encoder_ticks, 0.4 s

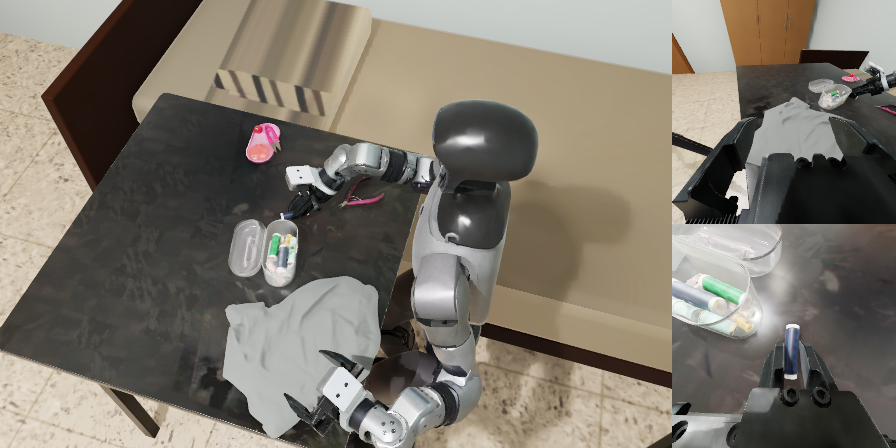R joints -28 -21 8 -12 1 68 34, 332 -104 17, 56 42 -72, 60 -80 0, 16. L joints 14 17 73 -37 -20 48 -83, 164 275 141, 89 -38 -26, -37 -92 9, 81. Camera 17 590 1054, 17 -55 -82, -95 -30 0
1729,1812,2141,1915,2062,2819,2436,16,2206,2244,2876,1622,1826,2590,1105,81

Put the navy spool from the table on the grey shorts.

1717,1809,2148,1865,2066,2890,2440,0,2206,2244,2876,1622,1826,2590,1105,81
